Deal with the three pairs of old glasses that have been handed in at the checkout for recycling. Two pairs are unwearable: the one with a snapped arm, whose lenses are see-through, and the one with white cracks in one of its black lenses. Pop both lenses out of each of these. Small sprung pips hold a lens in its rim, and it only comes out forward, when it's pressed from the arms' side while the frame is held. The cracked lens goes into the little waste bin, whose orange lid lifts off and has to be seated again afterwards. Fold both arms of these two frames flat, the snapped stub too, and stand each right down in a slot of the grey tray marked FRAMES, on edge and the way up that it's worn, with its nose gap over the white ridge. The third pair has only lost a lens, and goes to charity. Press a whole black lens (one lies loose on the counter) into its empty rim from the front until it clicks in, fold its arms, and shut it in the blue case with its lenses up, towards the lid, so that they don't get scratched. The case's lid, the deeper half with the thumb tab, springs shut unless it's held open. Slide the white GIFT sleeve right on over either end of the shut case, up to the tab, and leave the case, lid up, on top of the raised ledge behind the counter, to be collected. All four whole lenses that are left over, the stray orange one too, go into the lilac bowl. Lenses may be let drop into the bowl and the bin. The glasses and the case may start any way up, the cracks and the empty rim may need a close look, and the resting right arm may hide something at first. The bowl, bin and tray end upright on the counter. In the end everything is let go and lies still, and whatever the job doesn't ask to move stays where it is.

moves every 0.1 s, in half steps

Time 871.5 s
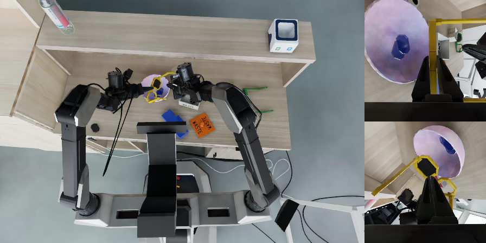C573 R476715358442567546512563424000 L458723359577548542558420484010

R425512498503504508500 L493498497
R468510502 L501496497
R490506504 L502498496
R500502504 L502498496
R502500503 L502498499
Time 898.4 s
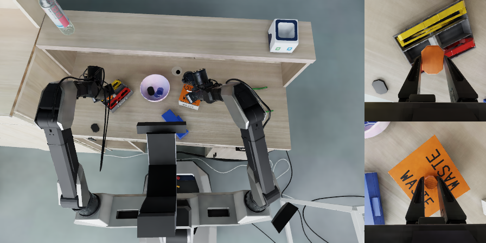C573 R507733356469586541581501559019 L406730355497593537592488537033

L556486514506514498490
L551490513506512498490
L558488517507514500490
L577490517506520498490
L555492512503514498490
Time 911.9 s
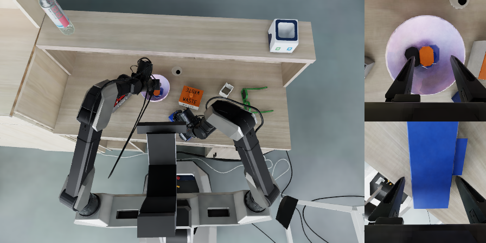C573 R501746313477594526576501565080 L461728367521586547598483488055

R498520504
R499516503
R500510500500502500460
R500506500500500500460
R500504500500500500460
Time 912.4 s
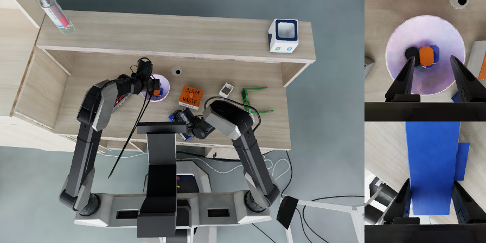C573 R500748314477594526576501564055 L461728367521586547598483488055

R501506497499500498460
R502506496499500498460
R502506496499500498460
R501506497
R501504497
R502504496
R501506497
R501504497
R501504497
R501506497
R501504497
R501492497
R502478496
R511458498500492500490
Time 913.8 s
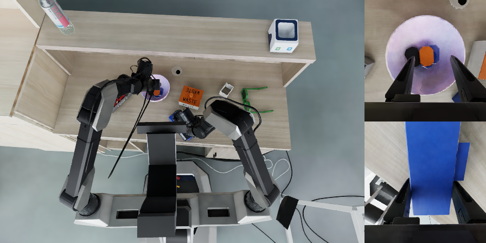C573 R501747313478595524576501566055 L461728367521586547598483488055

R519444504501482502490
R530448517504466507490
R543462527507456507490
R557476526506452506490
R558482520503452505490
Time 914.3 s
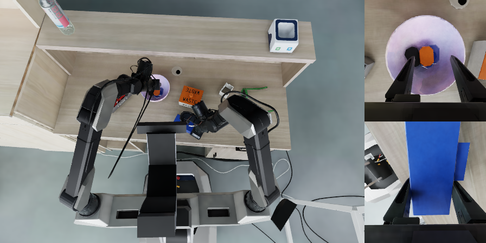C573 R511742313469594513543502590055 L461728367521586547598483488055

R551494520503462505490
R539502520505468504490
R521512515504484502490
R505518508
R495508508
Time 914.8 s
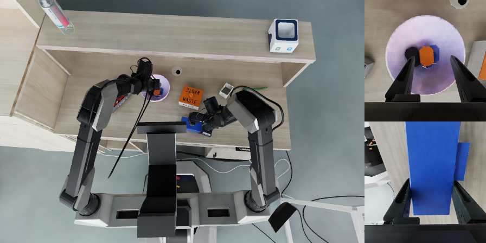C573 R519745315467594508526501597055 L461728367521586547598483488055

R493498504
R494492506
R494490506
R494490506
R495490508
R496492505
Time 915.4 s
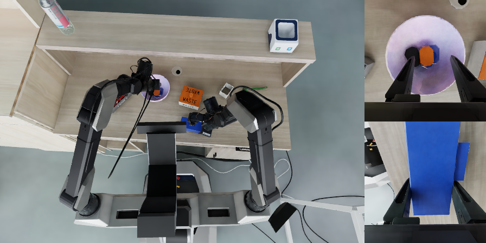C573 R518745316466594508526501597055 L461728367521586547598483488055

R498496504
R498498504
hold
R498504501
R500512500
R500512500
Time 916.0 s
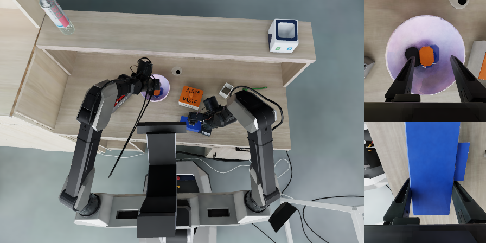C573 R518745317465593509526500597055 L461728367521586547598483488055

R502516496
R502518496
R502516496
R503518493
R504520495
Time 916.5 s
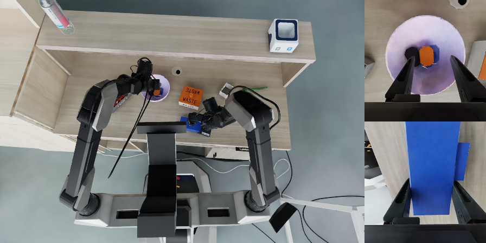C573 R517748317465593510526500597055 L461728367521586547598483488055

R504518495
R504514495
R504512495
R500500500500500500490
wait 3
R502502499500500500526
R500502500500500500526
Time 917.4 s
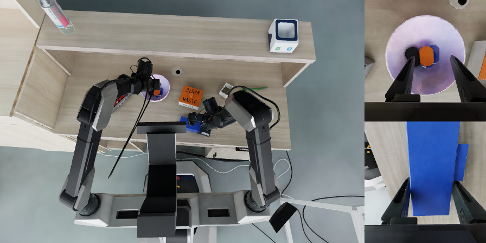C573 R517748317464593510525499597067 L461728367521586547598483488055

R502502499499500498521
R504502495
R502502496
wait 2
R507488496
R512474497
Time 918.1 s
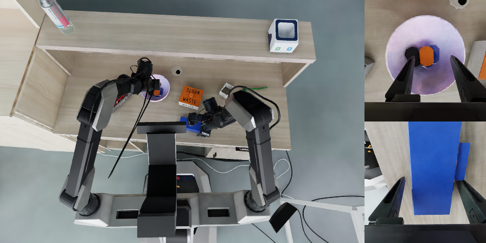C573 R517747316464593509525500597079 L461728367521586547598483488055

R522446498
R532424501
R557420516500522504491
R577426532500540507491
R606446544497556507481
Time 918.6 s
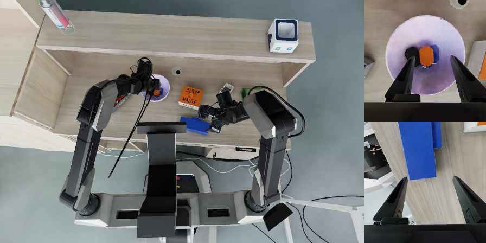C573 R530732319464592513542504591068 L461728367521586547598483488055

R616460552494566506486
R626476552493570504479
R623484555494568506485
R623498555494566506482
R624508554494566506488
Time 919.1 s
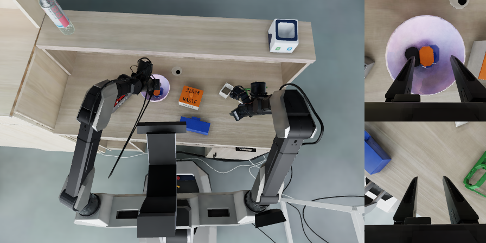C573 R560728331470592527585512551036 L461728367521586547598483488055

R622524550492566505494
R620534547492564505500
R590532533493546504500
R561528521495532503500
R527516509497516502500
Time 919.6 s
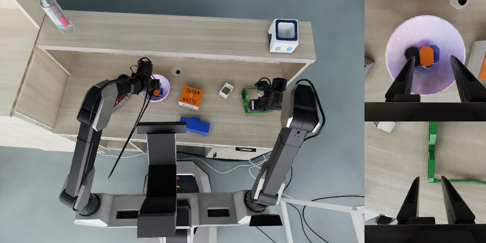C573 R581734339480592533598518511033 L461728367521586547598483488055

R509508504
R504502502
hold
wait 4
R497512502
R494524506
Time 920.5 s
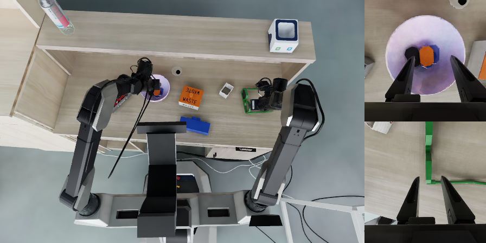C573 R582735340480592533598518510033 L461728367521586547598483488055

R491530508
R490528506
R490524506
R492518505
R492516505
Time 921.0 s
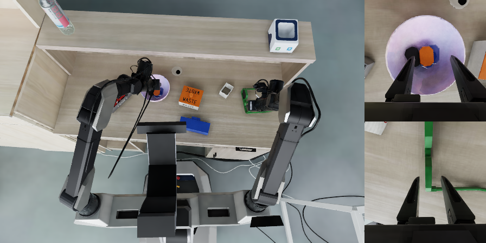C573 R581741341479592532598519509033 L461728367521586547598483488055

R493514507
R493514507
R493514507
R493510504
R495504503
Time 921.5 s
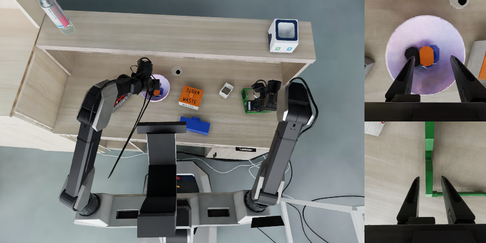C573 R580743342479592532598519509033 L461728367521586547598483488055

R497500502
R497500502
R497500502
R497500502
R496500500
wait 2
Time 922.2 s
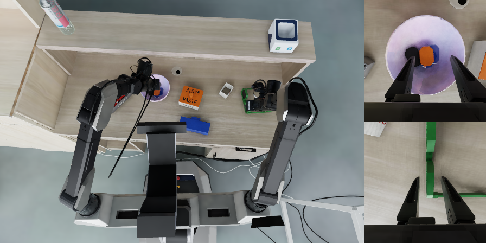C573 R580743343479592533598518510033 L461728367521586547598483488055

hold
hold
R500500500500500500468
R500500500500500500468
R500500500500500500483
R500500500500500500492
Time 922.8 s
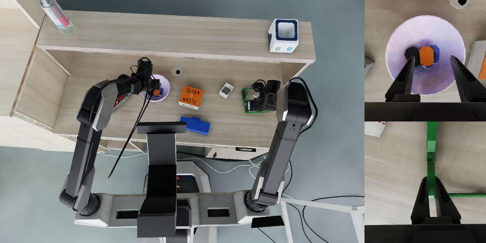C573 R580743343479592533598518510010 L461728367521586547598483488055

R500500500500500500492
R500500500500500500492
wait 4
R500486500 L509496492507510500500
R500472500 L517490486513520501500
R486448493497500502492 L536482467525538505500
R473426491495498503492 L551472458535554506500
R441420478490492506492 L559472443535558506500
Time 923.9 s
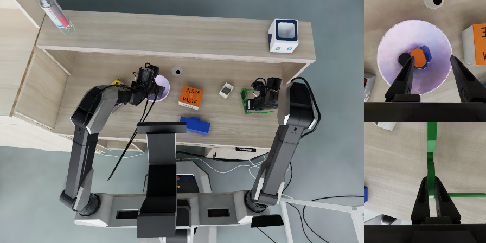C573 R576735339477594527597521509010 L468725362533577555590494456055

R417426467484490512492 L554474447536558508500
R403432455481488515492 L554476447537558510506
R403434455481488515492 L552476448536556508506
R401434456481488515492 L555474446536558508505
R401434456481488515492 L553472449536558508500
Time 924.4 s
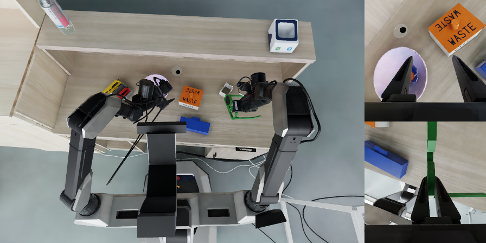C573 R553721327465594505593534511010 L482718349556562555554523419061

R402434454479488516492 L553472449538558507500
R403436453479488516492 L553472449538558507500
R404438454481488515492 L553474449536558508500
R404440454481488515492 L554472451536558508500
R427452464484490512492 L554470454538558507500
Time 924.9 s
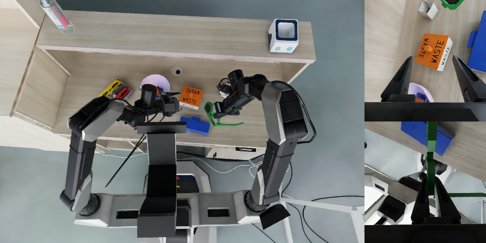C573 R530707315454588484588547510010 L495712337577551538503556417062

R449466476491492508492 L555470453537558505500
R476482489495496503492 L553470452535556506500
R491492496 L553470452536556508500
L541474464527542504500
L533478477517528501500
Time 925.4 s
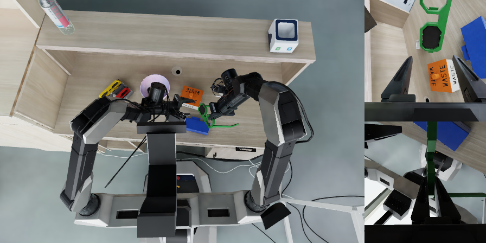C573 R525704313453586481586549511010 L506706326586549515467576444062

L517490489508514502500
L507496496
L502500499
hold
hold
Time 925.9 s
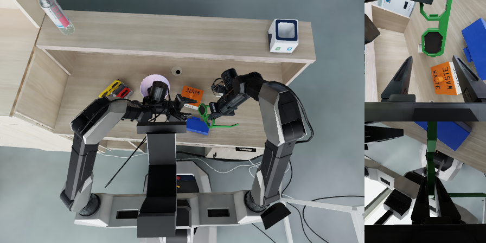C573 R525703313453586480586550511010 L507705325586549513465577447062

L516510499498504501500
L529520498498506504500
L535524499
L532520498
L524514501
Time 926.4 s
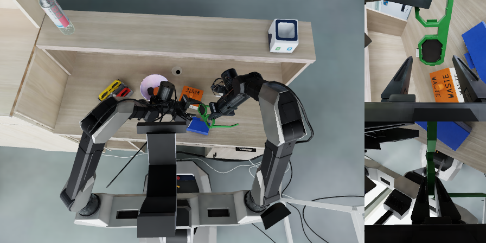C573 R525703313453586480586550511010 L514709326586550510462576448062

L520512502498502501500
L517510501
L510504501
L511504498
L513506499
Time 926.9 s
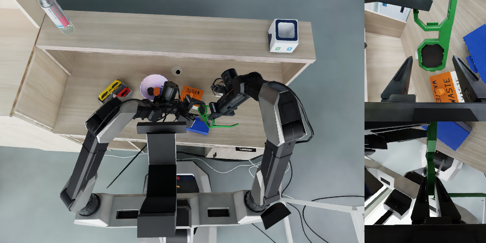C573 R525703313453586480586550511010 L517710326586550509461576448062

L514510500
L513510499
L507506500
L504502500
hold
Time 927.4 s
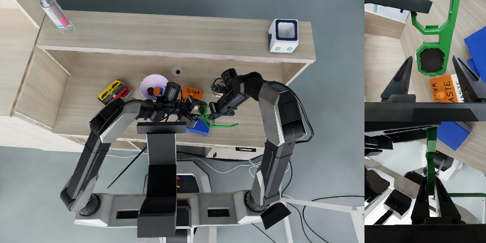C573 R525703313453586480586550511010 L518712326586550509461576448062

hold
hold
hold
L502500499500500500460
L500500500500500500460
L500500500500500500460
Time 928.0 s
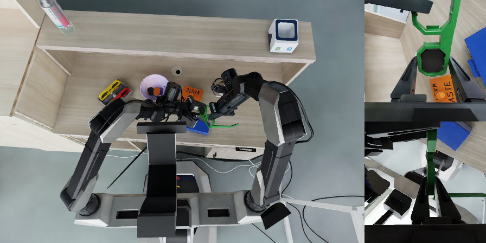C573 R525703313453586480586550511010 L519712326586550509461576448046

L500500500500500500460
L500500500500500500460
L500500500500500500460
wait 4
R500500500500500500523
R500500500500500500523
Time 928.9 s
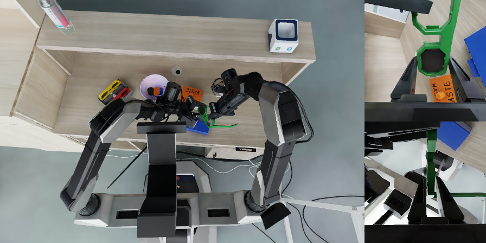C573 R525703313453586480586550511022 L519712326586551509461576448045

R500500500500500500517
hold
hold
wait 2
R507488503
R512476504
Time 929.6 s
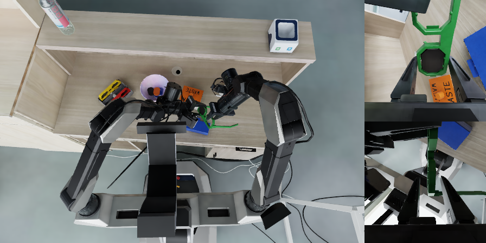C573 R526702313453586480586550511032 L519712326586551509461576447045

R529454512 L479494504488484500490
R542438518 L458486508477468501490
R573442529510506505500 L442478513473462498490
R595456534515510509500 L435472520471458499490
R620470532515514509500 L430476521469454500490
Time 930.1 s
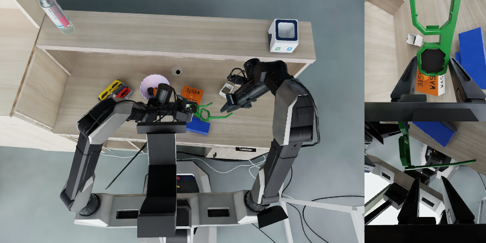C573 R541691318448584485583554514032 L508710328581555521481559421045

R627478535519514511500 L433474517468454499490
R613484532516516511500 L433474517468456499490
R594488532516516511500 L431476518469456500490
R539494527514512515500 L430476516469456500490
R496498524511510517500 L431478515469456500490
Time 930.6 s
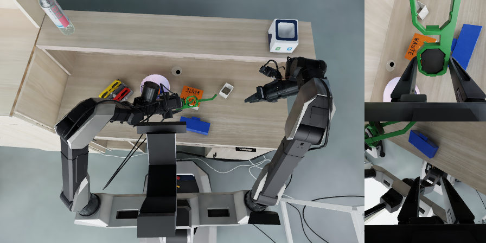C573 R560686326437578504577562516032 L492704331570563534517532407045

R435500518510504520500 L431478515469456500490
R395502515510502520500 L433476517469456500490
R371496509514496522500 L433476517469456500490
R367492507516496521500 L433474517469456500490
R367494507514498522500 L432472520468454499490
